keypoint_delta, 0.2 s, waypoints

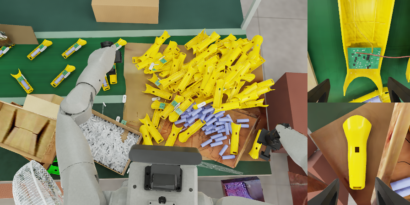R 553 1301 292, 0 100 0, -89 0 46, 45. L -240 1371 799, -3 98 22, -99 0 -11, 71. Camera 1391, 0 93 36, 100 0 0

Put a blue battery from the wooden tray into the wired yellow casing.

R500500501504500496496501500 L527422462496500502505499506
